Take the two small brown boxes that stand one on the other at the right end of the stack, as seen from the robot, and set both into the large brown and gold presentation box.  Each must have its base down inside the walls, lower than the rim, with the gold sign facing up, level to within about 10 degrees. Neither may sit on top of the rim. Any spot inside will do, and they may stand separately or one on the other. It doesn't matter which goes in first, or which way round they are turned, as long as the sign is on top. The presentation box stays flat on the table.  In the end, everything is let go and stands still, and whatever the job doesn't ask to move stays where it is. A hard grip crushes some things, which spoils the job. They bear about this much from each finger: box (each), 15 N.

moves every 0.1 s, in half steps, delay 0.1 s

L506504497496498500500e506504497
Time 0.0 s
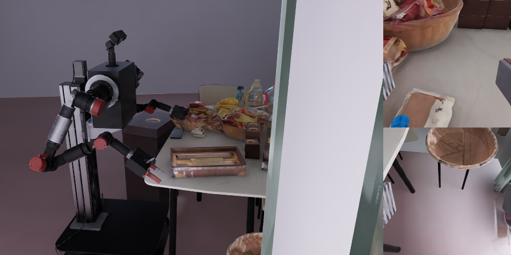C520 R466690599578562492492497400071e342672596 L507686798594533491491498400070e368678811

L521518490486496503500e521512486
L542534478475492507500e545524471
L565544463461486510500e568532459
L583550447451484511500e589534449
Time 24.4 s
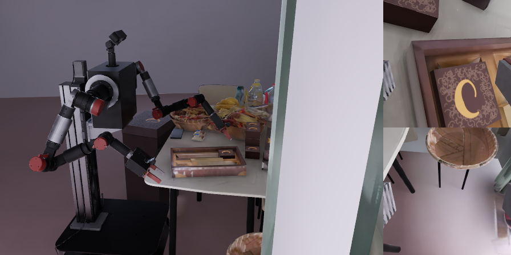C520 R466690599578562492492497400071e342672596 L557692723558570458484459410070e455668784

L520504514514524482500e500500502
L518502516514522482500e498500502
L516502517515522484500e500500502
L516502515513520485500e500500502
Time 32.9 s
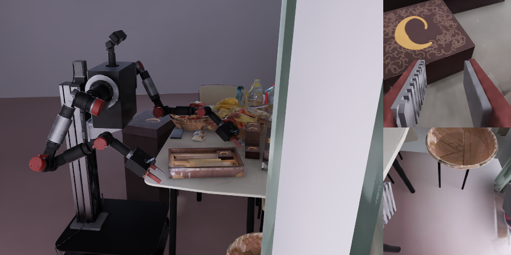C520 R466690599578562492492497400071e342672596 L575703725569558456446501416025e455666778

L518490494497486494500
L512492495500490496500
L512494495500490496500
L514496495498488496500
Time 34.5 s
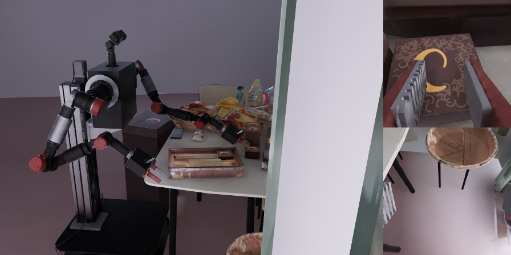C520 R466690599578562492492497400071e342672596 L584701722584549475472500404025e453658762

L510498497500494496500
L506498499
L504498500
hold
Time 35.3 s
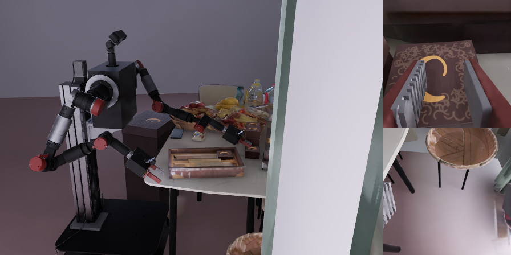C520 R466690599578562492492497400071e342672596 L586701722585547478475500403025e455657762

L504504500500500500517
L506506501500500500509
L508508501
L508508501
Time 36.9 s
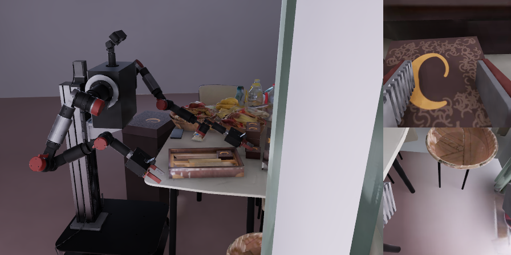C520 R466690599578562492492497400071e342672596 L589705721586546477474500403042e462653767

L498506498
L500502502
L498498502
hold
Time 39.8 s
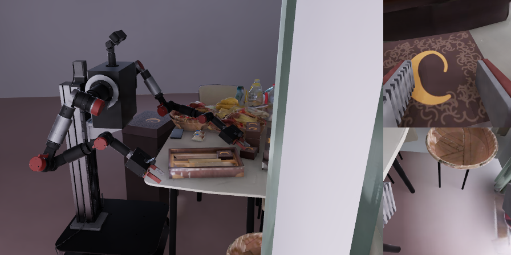C520 R466690599578562492492497400071e342672596 L581705722571548448441500419042e464662791

L490504505500516502500
L493502507500514502500
L495502507500510502500
L496502504
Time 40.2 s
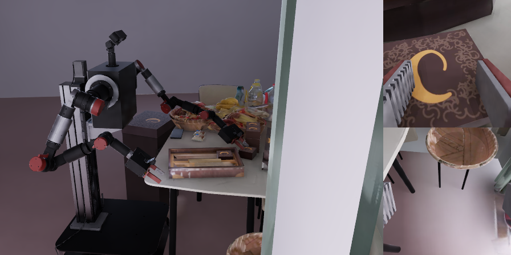C520 R466690599578562492492497400071e342672596 L579705722564548441432500426042e468657799

hold
hold
hold
L498502504502502502500
L497502508
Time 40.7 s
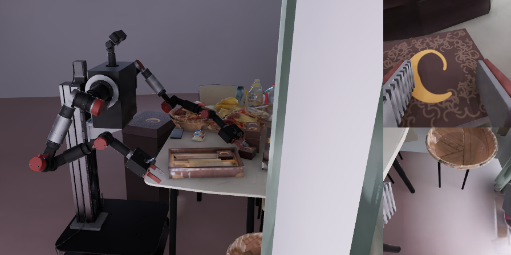C520 R466690599578562492492497400071e342672596 L579705722563549440431500427042e469656801

L495504511500504500500
L497504506
L497502508
L497504510500502502500
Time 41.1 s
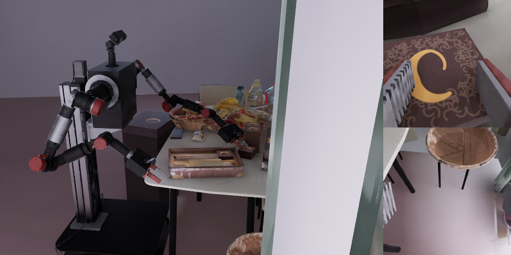C520 R466690599578562492492497400071e342672596 L578705724562548438430500429042e470655803

L495504511
L497502506500502502500
L497504508
L497502508500504500500
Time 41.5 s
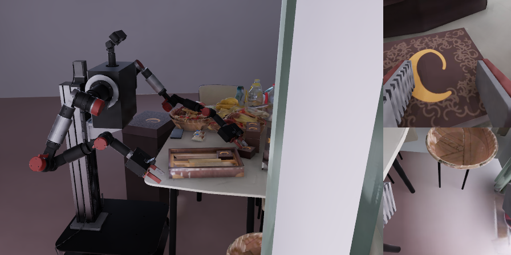C520 R466690599578562492492497400071e342672596 L577705725561549437428500430042e470655805

L495504511
L497504506
L498504504
L498504502
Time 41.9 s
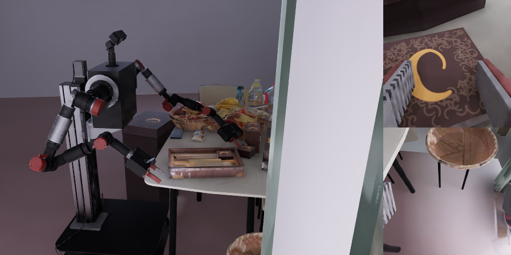C520 R466690599578562492492497400071e342672596 L577705726560548436427500431042e469655807

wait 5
L489502507
L479502514
L485506512
L483506512502500502500
L477502512
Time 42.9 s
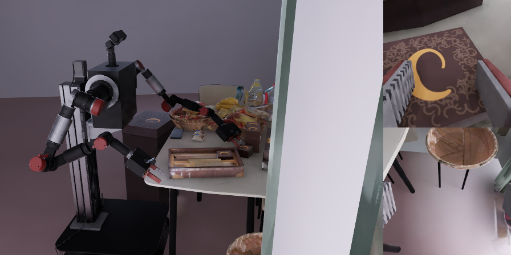C520 R466690599578562492492497400071e342672596 L574705728560548436427500431042e467658810

L474506517502500504500
L476506517
L476504517
L475504515502500502500
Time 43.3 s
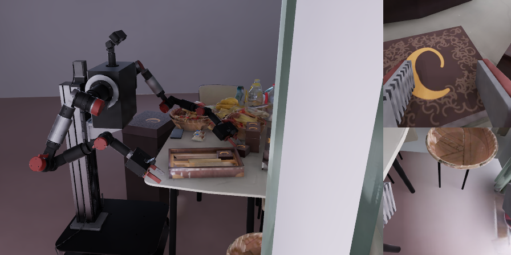C520 R466690599578562492492497400071e342672596 L569705731559550437427500431042e463661815

L475506515
L474506517504500502500
L474504517
L475504515502492504500
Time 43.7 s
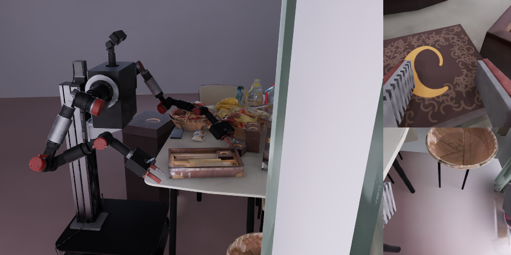C520 R466690599578562492492497400071e342672596 L564705734559551437427500431042e459664818

L476506517502486504500
L474508517502484504500
L485506510502490502500
L485506508502490504500
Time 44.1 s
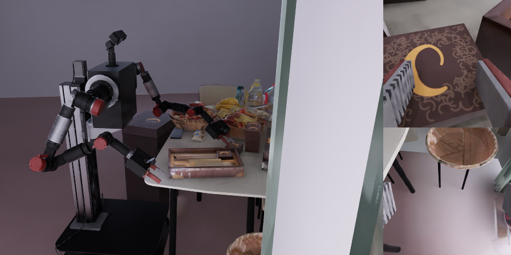C520 R466690599578562492492497400071e342672596 L559705737563553444434500425042e451671817

L481504512502488504500
L479506512502488502500
L481504512500488502500
L487504507500492502500
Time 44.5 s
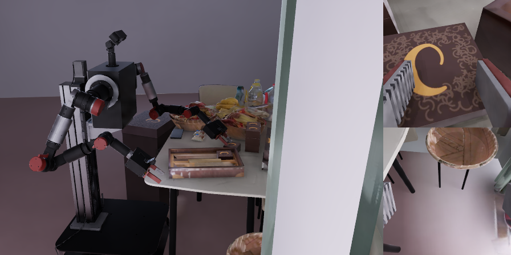C520 R466690599578562492492497400071e342672596 L556705739567554450440500420042e446675814

L488504503500492502500
L486504503500490502500
L484506504502490502500
L486504499502490502500
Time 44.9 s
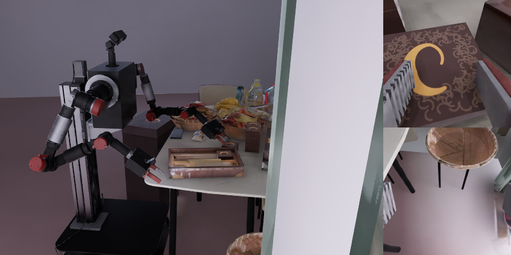C520 R466690599578562492492497400071e342672596 L554705740570554454445500416042e441678811

L488504499500492502500
L488504501500492502500
L490504501500494502500
L490506503500494502500
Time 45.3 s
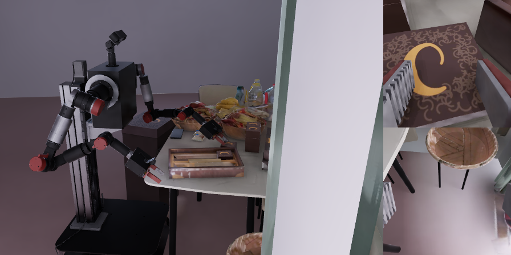C520 R466690599578562492492497400071e342672596 L551705740573555459451500413042e437681806

L490504501500494502500
L488506501500492502500
L488504501500492502500
L488506503500492502500
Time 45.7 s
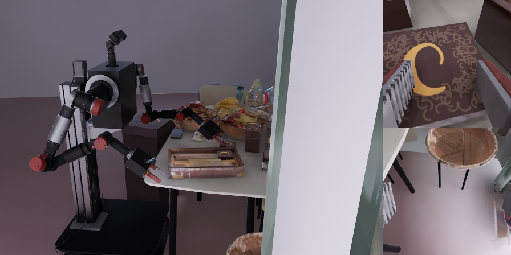C520 R466690599578562492492497400071e342672596 L550705740574555462455500411042e434682803

L490504501500494502500
L488504501500494502500
L488504503500492502500
L492506501500494502500
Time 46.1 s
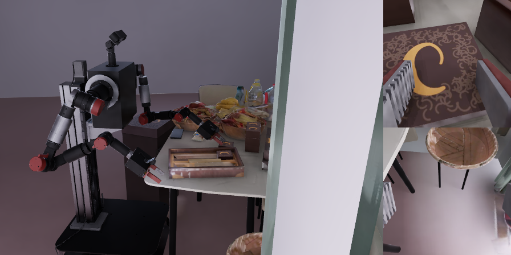C520 R466690599578562492492497400071e342672596 L548705741576555466459500409042e431683800

L496504500
hold
L498504500
L498504500
L498504500
hold
L498504500
L498504500
R500500500500500500460 L500492500
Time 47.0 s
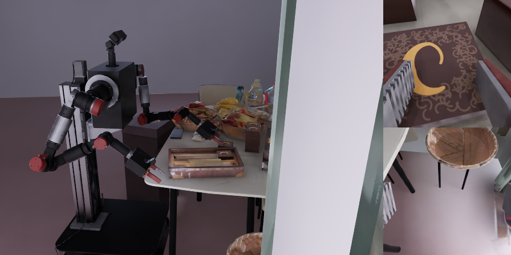C520 R466690599578562492492497400071e342672596 L547705741576556467461500408042e430684798

R500500500500500500460 L502482500
R500500500500500500460 L512490503
R500500500500500500460 L524500504
R500500500500500500464 L516506502
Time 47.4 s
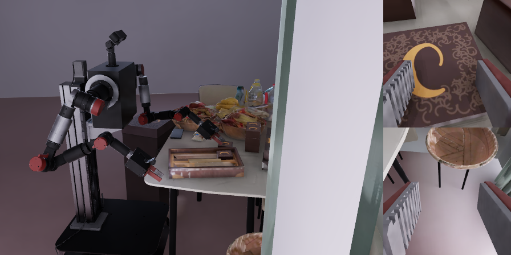C520 R466690599578562492492497400031e342672596 L548705741575557468461499408042e431683798

R500500500500500500476 L504506502
R500500500500500500488 L500508500
L500510500
L490508499500498500500
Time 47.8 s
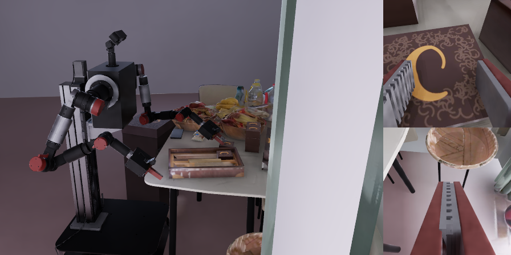C520 R466690599578562492492497400000e342672596 L550705741576556467461500408042e432683798

L478504496500496502500
L470506497
L480504498
L481504496500496504500
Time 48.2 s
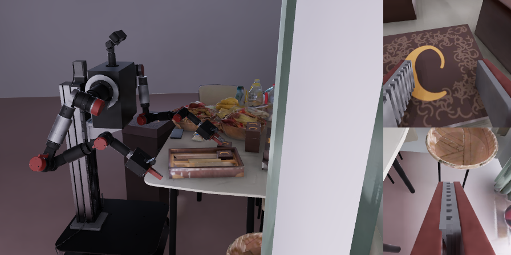C520 R466690599578562492492497400000e342672596 L546705740577556469462500407042e429684796

L475504494503494506500
L469504495503494506500
Re499502510 L469504495501496506500
Re499502512 L469504495501496508500
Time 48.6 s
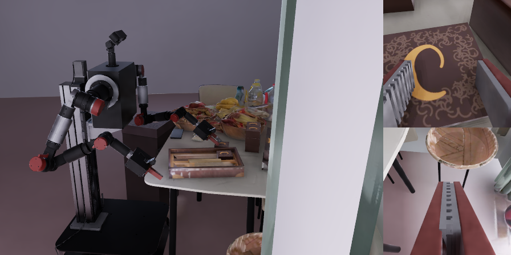C520 R466690599578562492493497400000e342672596 L541705739576559472465500406042e426685793

L480504496501496506500
L480504496500496504500
L473504495501496506500
L469504495503496508500
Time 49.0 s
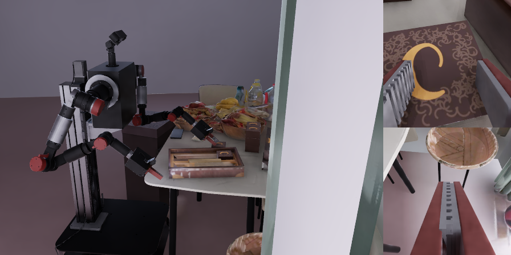C520 R466690599578561492493497400000e342672597 L537705738575561474468500405042e423685790

L469504495503494508500
L469504495501494506500
L478504496
L478504496501496506500
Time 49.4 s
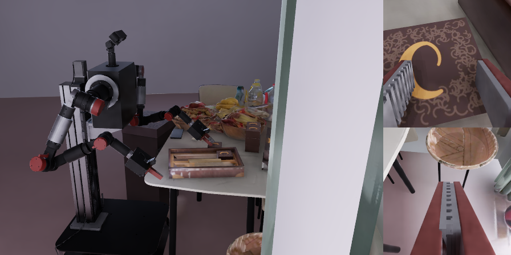C520 R466690599579561492493497400000e342672597 L531705737573564477471500404042e419685786

L473504495501496508500
L471504495503496508500
L469504495501494508500
L469504495501494506500
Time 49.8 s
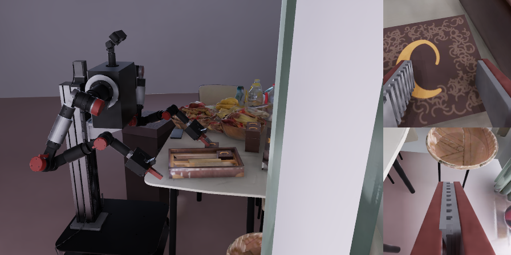C520 R466690599579561492493497400000e342672597 L526705736571568480473500404042e417685783

L478504496
L478504496501496506500
L473504495501496508500
L469504495501496508500
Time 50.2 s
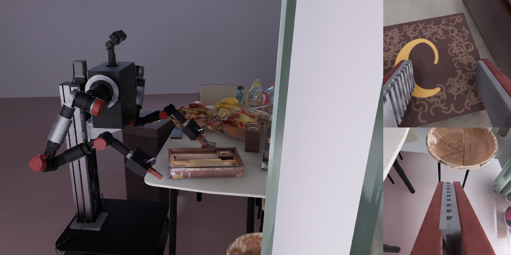C520 R466690599579561492493497400000e342672597 L521705735569570483476500403042e414685780

Re499502512 L469502495501494506500
Re499502512 L471504495501494506500
L478506496501496506500
L490490499498498504500
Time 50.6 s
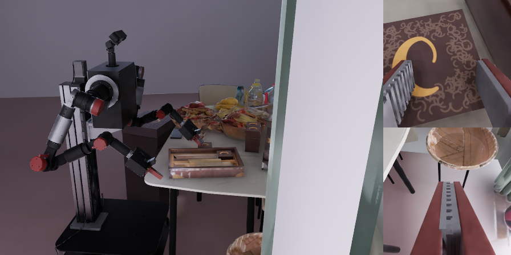C520 R466690599579561492493497400000e342672598 L515705734567573485479500402042e412684776

L496478500499500506500
L498474500
L502472498498500504500
L502484500
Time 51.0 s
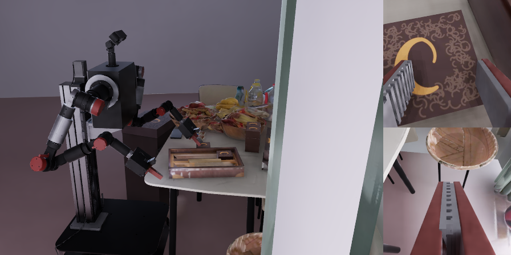C520 R466690599579561492493497400000e342672598 L513703734563576486479499402042e413683774

L510488499495506509500
L514488499494514517500
L520482498494514517500
L520484496494514517500
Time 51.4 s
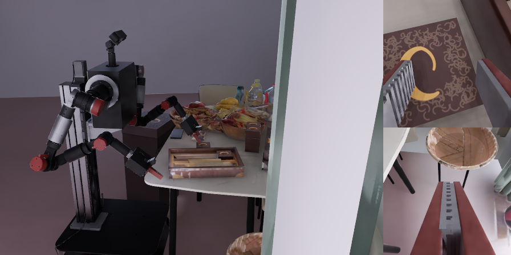C520 R466690599579561492493497400000e342672598 L515701734555581479474493404042e421681772

L518484496494516519500
L520482498492516519500
L524492498490504523500
L524502498490494525500
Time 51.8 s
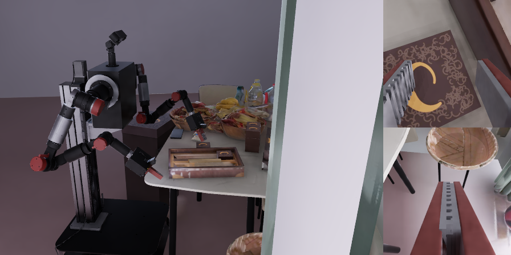C520 R466690599579561492493497400000e342672598 L519698734539587470466484407042e434676770

L516500498493496515500
L514500499495496515500
L516504498494494521500
Re501502512 L518500498494494519500
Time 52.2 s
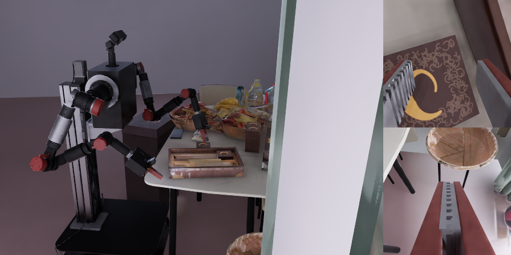C520 R466690599579561492493497400000e342672599 L522700734527590467472474407042e443670768

Re499502512 L516500498494496517500e541476510
L516502498494496517500e540478514
L516502502493496515500
L512500501495496513500
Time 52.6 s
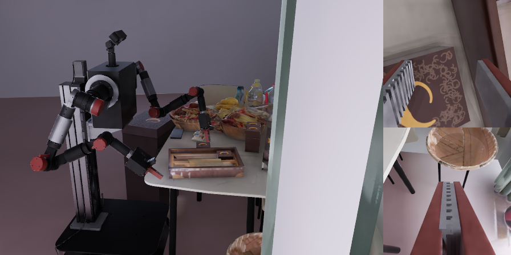C520 R466690599579561492493497400000e342673600 L525700733516591463479466408042e451665769

L512500501497496512500
L512500499497496510500
L510502499495496511500
L508502499497498510500
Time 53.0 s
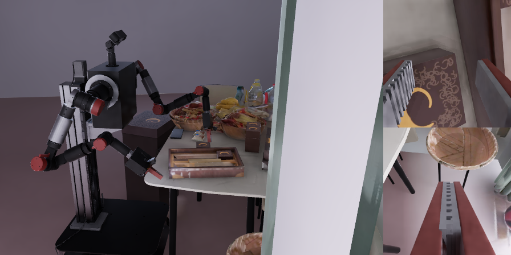C520 R466690599579561492493497400000e342673600 L527701733509591460485462409042e456661769

L508500501497498508500
L508500501497498506500
L506500501498498504500
L508500501499498506500
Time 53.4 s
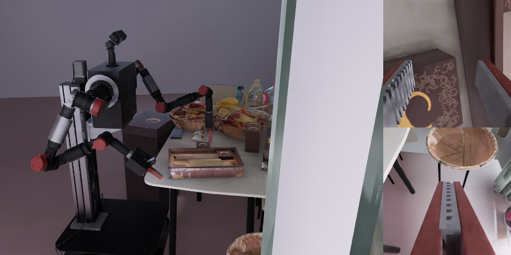C520 R466690599579561492493497400000e342673600 L528701733504591458489459409042e460658770

L508500499497498508500
L508500499497496506500
L508500499499496506500
L508500501499498508500
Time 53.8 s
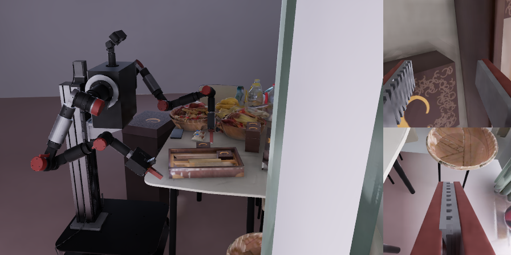C520 R466690599579561492493497400000e342673600 L529702732500590457493457410042e462655771

L508500501497498508500
L508500501497498506500
Re501502510 L508500501499498506500
Re501502510 L506500501
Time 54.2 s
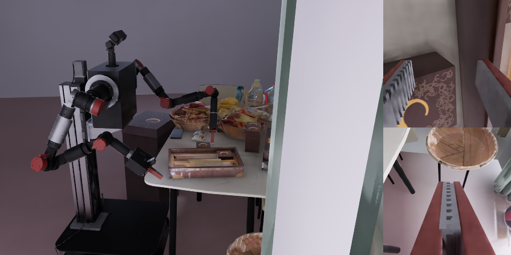C520 R466690599579561492493496400000e342673600 L530702732495589455497455411042e466651773

hold
hold
hold
R505502506502500500500e505504506
R514510523508498499500e515512509
